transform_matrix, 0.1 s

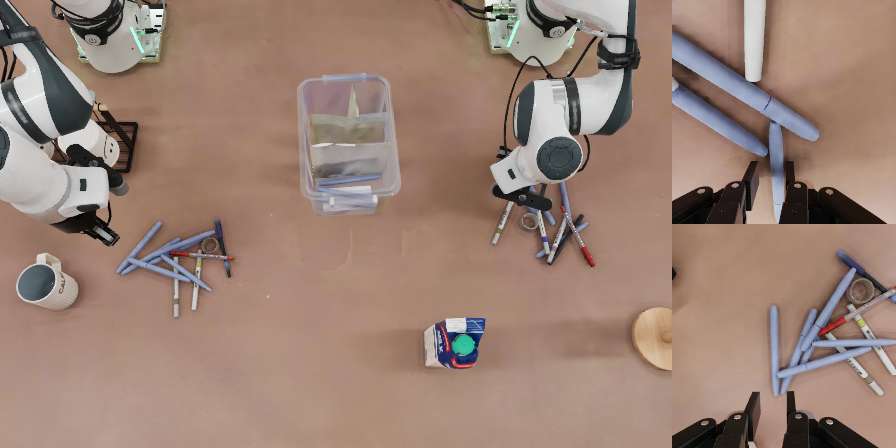R 539 -417 145, -1 2 -100, 58 82 1, 26. L 322 448 15, -44 16 -88, -33 -94 -1, 26. Camera 860 38 1059, -35 -1 -94, 1 100 -2
right matrix: -0.818 0.575 -0.011 0.539 0.575 0.818 0.019 -0.417 0.020 0.009 -1.000 0.145; gripper: 0.026
left matrix: 0.831 -0.335 -0.444 0.322 -0.293 -0.942 0.162 0.448 -0.473 -0.005 -0.881 0.015; gripper: 0.026

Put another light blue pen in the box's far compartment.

right matrix: -0.818 0.575 -0.002 0.536 0.575 0.818 0.010 -0.416 0.008 0.007 -1.000 0.145
left gripper: 0.000
